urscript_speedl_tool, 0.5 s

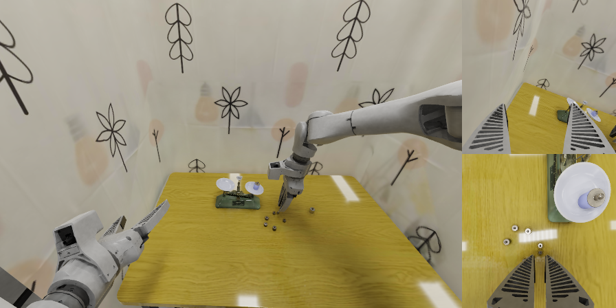R 207 595 528, -11 99 1, 6 0 100, 20. L -233 402 338, 0 34 94, 94 -33 12, 119. Base. Camera 643, 0 54 84, 100 0 0

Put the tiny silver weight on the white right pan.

speedl(in_tool([-0.001, -0.003, 0.016, 0.01, -0.02, -0.01]), a=5) # right
rq_move(213) # right
speedl(in_tool([0.000, 0.000, 0.000, 0.00, 0.00, 0.00]), a=5) # left
rq_move(2) # left
set_base([0.000, 0.000, 0.000])
